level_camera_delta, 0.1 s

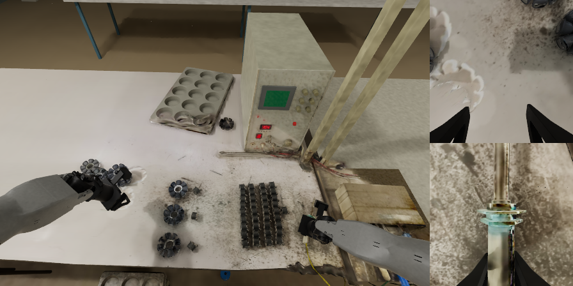R 376 863 287, 15 93 32, 91 0 -42, 23. L -349 755 366, 25 93 28, 74 0 -68, 55. Base. Camera 861, 0 76 65, 100 0 0

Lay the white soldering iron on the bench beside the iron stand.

R501504503500500500477 L500500500500500500501 B500500500
